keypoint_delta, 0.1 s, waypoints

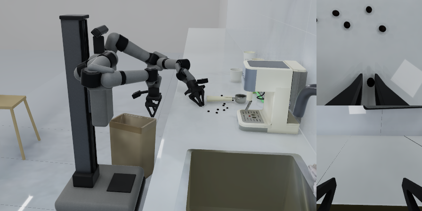R -23 588 1511, 0 100 -1, 13 1 99, 89. L 225 560 1556, 37 74 -56, -84 1 -54, 16. Camera 573, 0 34 94, 100 0 0

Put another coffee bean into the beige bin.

L499504499509499504488499490
